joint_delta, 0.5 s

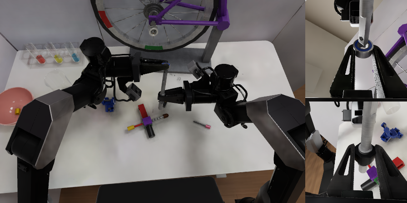R joints 19 116 -49 -57 66 21, 346 -54 170, 7 100 -7, 82 -9 -56, 26. L joints -29 131 -92 -47 -65 143, 402 -55 253, -6 -100 7, 83 -9 -55, 25. Camera 87 -3 696, 42 -3 -91, -7 -100 0

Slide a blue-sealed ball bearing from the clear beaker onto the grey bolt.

R501500500502501500474 L498492529495503503475
